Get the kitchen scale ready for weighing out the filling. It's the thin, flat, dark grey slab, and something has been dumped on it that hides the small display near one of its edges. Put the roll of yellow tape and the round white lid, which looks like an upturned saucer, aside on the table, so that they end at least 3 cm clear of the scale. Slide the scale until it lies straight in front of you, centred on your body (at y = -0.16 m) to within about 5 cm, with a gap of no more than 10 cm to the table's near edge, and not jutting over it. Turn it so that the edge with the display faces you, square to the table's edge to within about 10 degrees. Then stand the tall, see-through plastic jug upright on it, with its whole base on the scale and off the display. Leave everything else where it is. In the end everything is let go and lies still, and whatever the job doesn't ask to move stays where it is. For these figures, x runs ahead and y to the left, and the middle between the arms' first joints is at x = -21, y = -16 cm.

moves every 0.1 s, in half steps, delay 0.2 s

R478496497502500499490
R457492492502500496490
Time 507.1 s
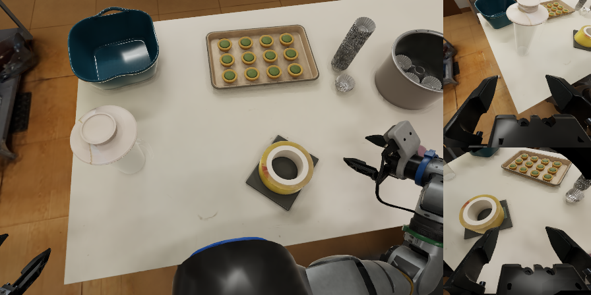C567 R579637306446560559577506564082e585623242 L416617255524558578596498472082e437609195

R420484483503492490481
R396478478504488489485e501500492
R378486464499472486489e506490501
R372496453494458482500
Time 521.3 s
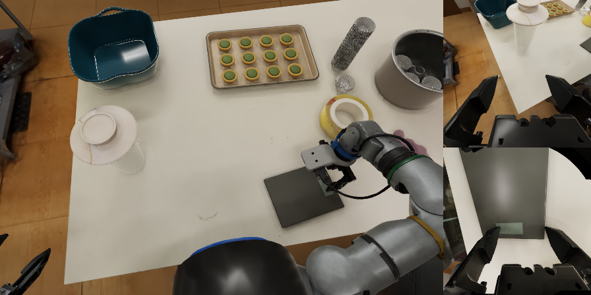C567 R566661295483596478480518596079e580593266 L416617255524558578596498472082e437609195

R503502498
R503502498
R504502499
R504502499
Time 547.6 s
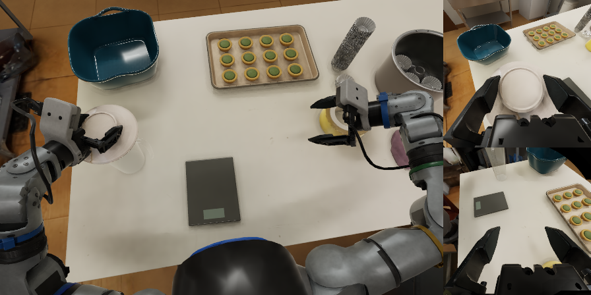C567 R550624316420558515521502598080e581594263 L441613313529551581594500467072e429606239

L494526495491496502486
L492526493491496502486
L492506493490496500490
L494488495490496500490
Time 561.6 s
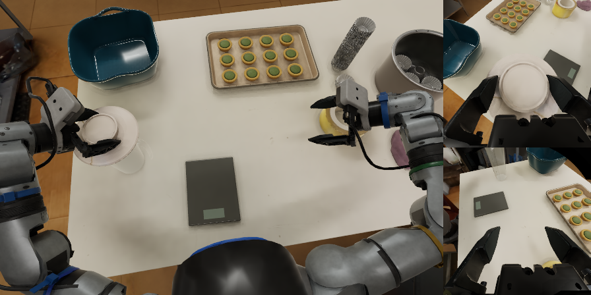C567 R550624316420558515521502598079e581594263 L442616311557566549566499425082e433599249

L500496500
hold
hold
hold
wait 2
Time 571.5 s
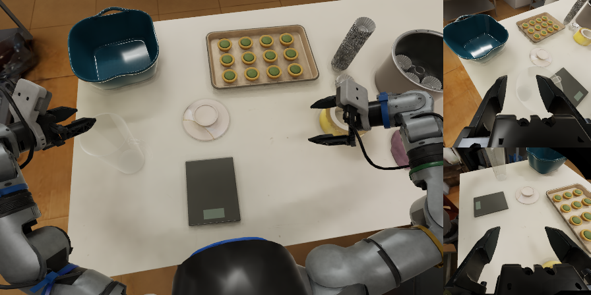C567 R550624316420558515521502598079e581594263 L431614316544559568587490452049e435597250

L501546514
L499542506
L504538505
L504518502504502499460
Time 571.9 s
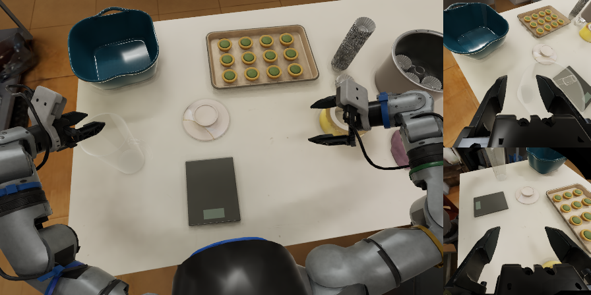C567 R550624316420558515521502598079e581594263 L431624319544561566587489453049e435601251

L500502503504500499460
L498494501503500500466
L497496500501500502485
L497496500500500500489
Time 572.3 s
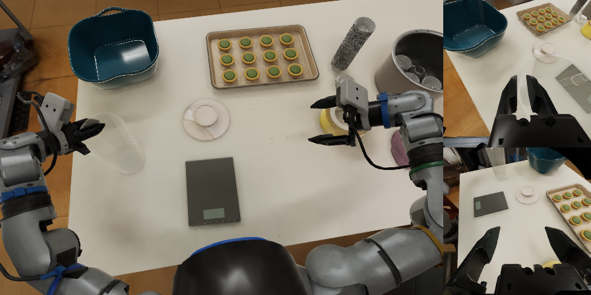C567 R550624316420558515521502598079e581594263 L432627319544560567587489452012e434603250

L497496500500500500489
L497498500500500500489
L500482500
L501466502
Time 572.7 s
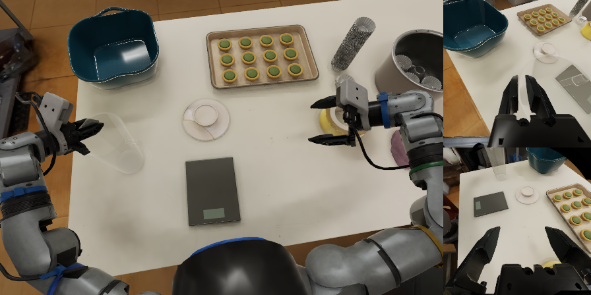C567 R550624316420558515521502598079e581594263 L431627319545559567587488452012e434602251

L500454500
L499452498
L498458497
L496468498
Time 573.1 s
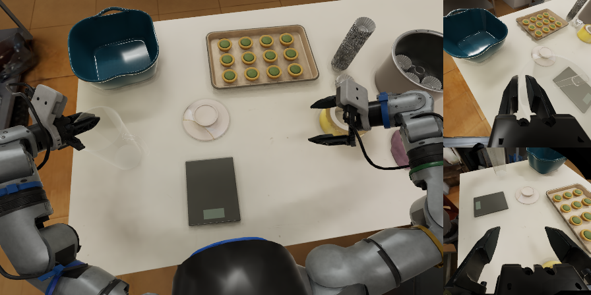C567 R550624316420558515521502598079e581594263 L432618320545558568586490451012e436599252

L495488496
L496498498
L499504498
hold
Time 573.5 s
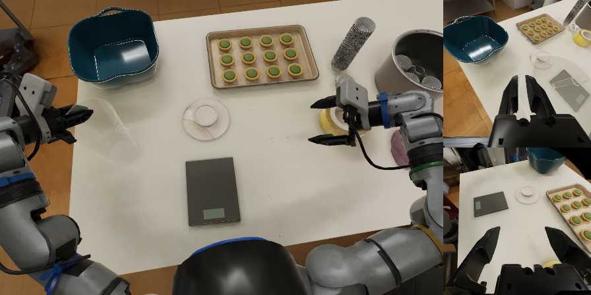C567 R550624316420558515521502598079e581594263 L432614319545559567587489451012e437595254

hold
hold
L528502494498504501490
L552500489500508500490
L593498480502518499490
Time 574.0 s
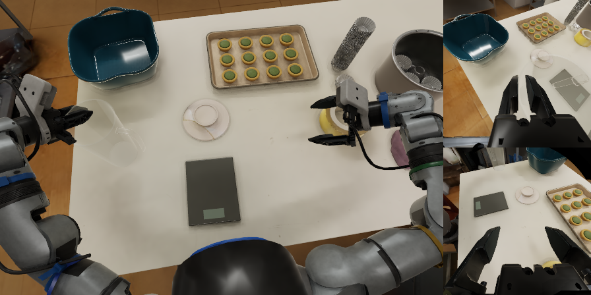C567 R550624316420558515521502598079e581594263 L432614319544560567587490452012e436596253

L616496478502522496490
L627494472500524497490
L628492471500524497490
L623492470502524496490
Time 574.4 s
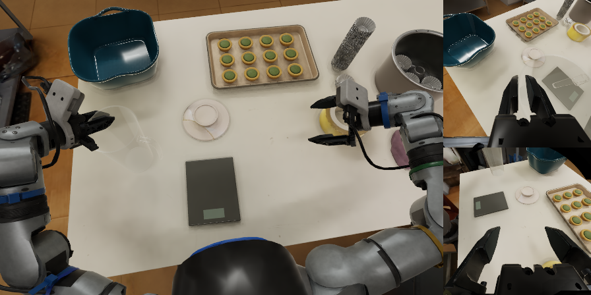C567 R550624316420558515521502598079e581594263 L448615316550561562582490443012e433599249

L622494469502522496490
L620494470500522497490
L619494468500522497490
L608502471500520497490e528528544
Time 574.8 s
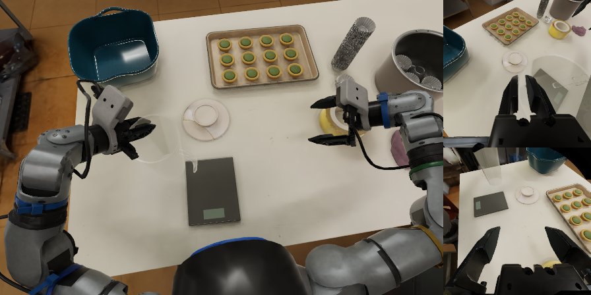C567 R550624316420558515521502598079e581594263 L471615311559560554572490432012e435602251

L601506472500518497490
L560528480500510497490
L523544488
L500542497e484522479
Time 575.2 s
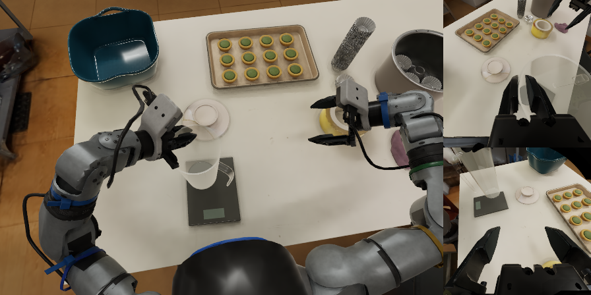C567 R550624316420558515521502598079e581594263 L489617306566560545563489423012e438606257

L501524502e486508481
L500510503503498498531
L504504499499500496531
L501500502500500497523
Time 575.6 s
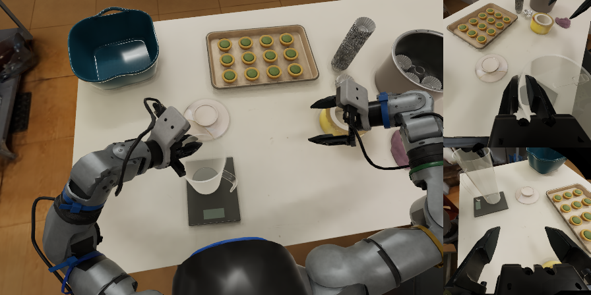C567 R550624316420558515521502598079e581594263 L489624305565560546564490423018e438610256

L498500501499498498505
L497500502
hold
hold
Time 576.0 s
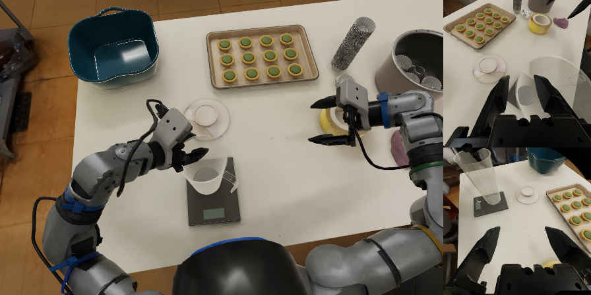C567 R550624316420558515521502598079e581594263 L489624306565560546564490423042e438610255

hold
hold
hold
hold
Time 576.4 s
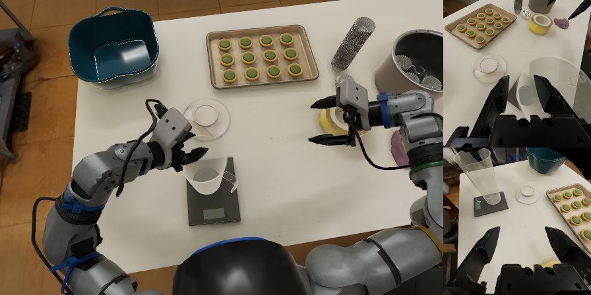C567 R550624316420558515521502598079e581594263 L489624306565560547564490424042e438609255

L500476500502502499500
L500452500502504496500
L500428500502506496500
L500420500501506494500
L471434502501498492518
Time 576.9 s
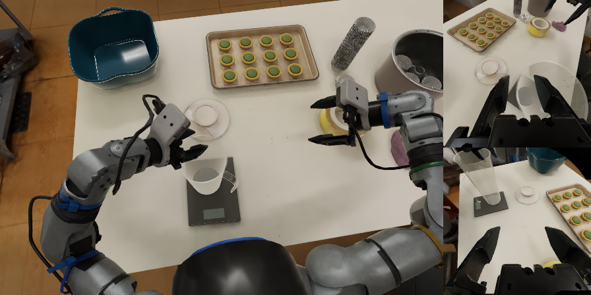C567 R550624316420558515521502598079e581594263 L489617306567558546562490422042e438606256

L444456505500492490518e479468466
L404480512503480490531e465484444
L385492516506476491522
L372506513504470499512
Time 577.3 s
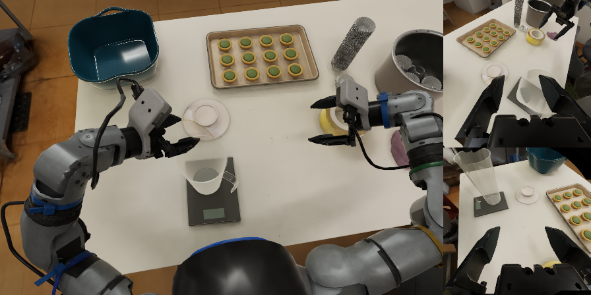C567 R550624316420558515521502598079e581594263 L480607306568554549565486425069e435600252

L367508513504466509500
L373510501505470516500
L376516491504474522500
L402518486501482522500
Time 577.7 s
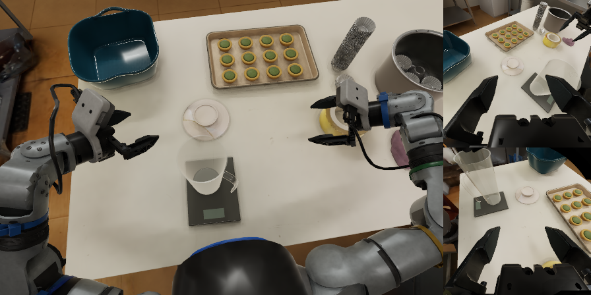C567 R550624316420558515521502598079e581594263 L457608307556553563579489439081e431599242

L425514486500488520500
L460510493500494513500
L480508497499496506500
L494506499
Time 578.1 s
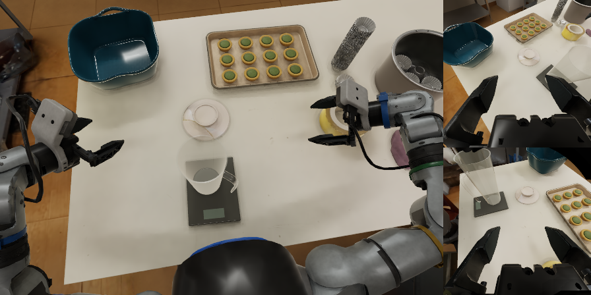C567 R550624316420558515521502598079e581594263 L443610305544558568585498447081e429597236

L494502499
L496502501
L496502501
hold
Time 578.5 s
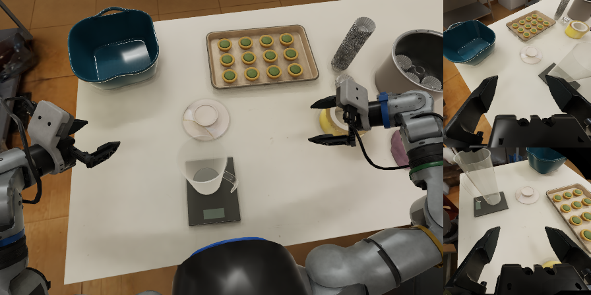C567 R550624316420558515521502598079e581594263 L442610305544558568585498447081e429597235

hold
hold
hold
hold
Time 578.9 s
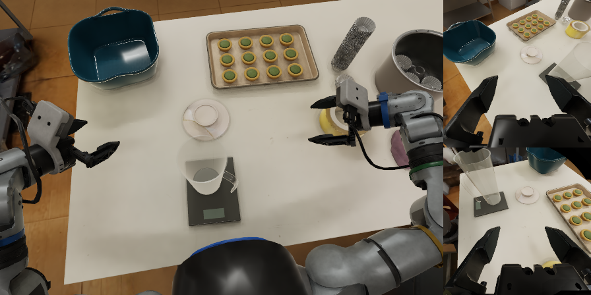C567 R550624316420558515521502598079e581594263 L442610305544558568585498447081e429597235

hold
hold
hold
hold
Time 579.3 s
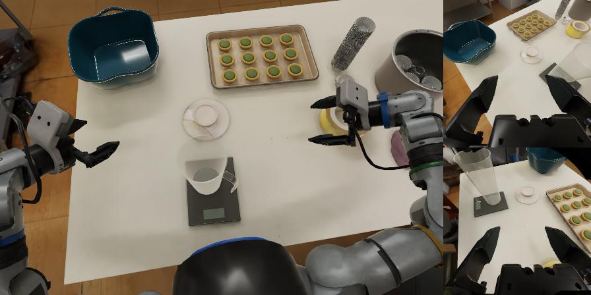C567 R550624316420558515521502598079e581594263 L442610305544558568585498447081e429597235

hold
hold
hold
hold
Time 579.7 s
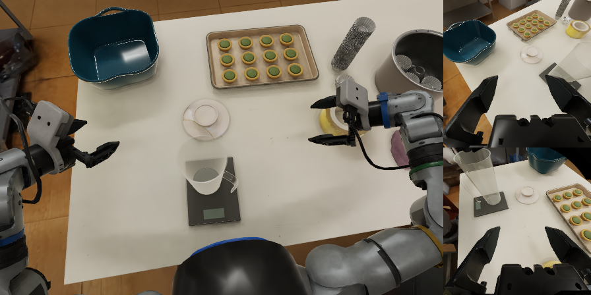C567 R550624316420558515521502598079e581594263 L442610305544558568585498447081e429597235

hold
hold
hold
